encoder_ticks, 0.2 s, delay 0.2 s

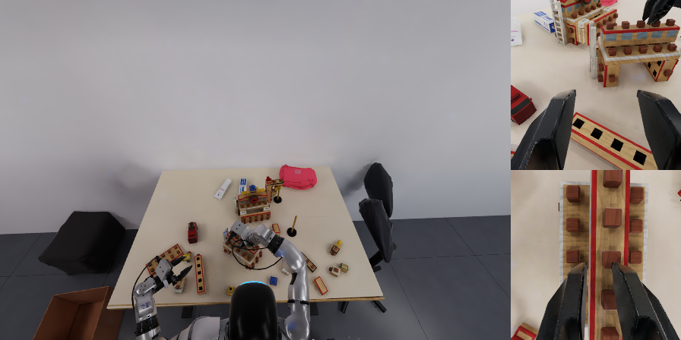R joints -110 -27 66 29 94 76 1, 329 52 140, 25 41 -88, 85 -53 -1, 18. L joints 10 55 45 -6 -44 25 -69, 228 271 162, 71 -66 -24, -68 -73 0, 46. Camera -61 -8 1004, 70 1 -72, 2 -100 1
800,1741,2794,2377,3113,2909,2055,18,2160,2671,2557,1977,1548,2334,1259,46

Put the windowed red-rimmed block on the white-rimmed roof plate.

821,1744,2804,2388,3084,2870,2066,17,2160,2671,2557,1977,1548,2334,1259,46
